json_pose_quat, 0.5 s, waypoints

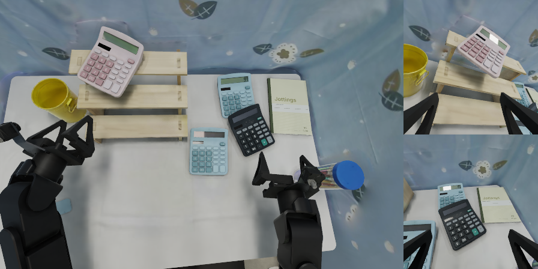R 354 -271 176, 92 -16 -36, -16 -99 1, 99. L 469 208 202, 92 -26 -30, -10 -89 45, 81. Camera 296 -26 663, 26 -10 -96, -9 -99 8
{"right": {"position": [0.354, -0.271, 0.176], "rotation": [0.051, 0.823, -0.065, 0.562], "gripper": 0.099}, "left": {"position": [0.469, 0.208, 0.202], "rotation": [0.220, 0.803, 0.089, 0.547], "gripper": 0.081}}

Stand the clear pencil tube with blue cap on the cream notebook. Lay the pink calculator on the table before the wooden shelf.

{"right": {"position": [0.292, -0.290, 0.153], "rotation": [0.077, 0.826, -0.104, 0.549]}, "left": {"position": [0.486, 0.205, 0.194], "rotation": [0.322, 0.774, 0.149, 0.524], "gripper": 0.073}}
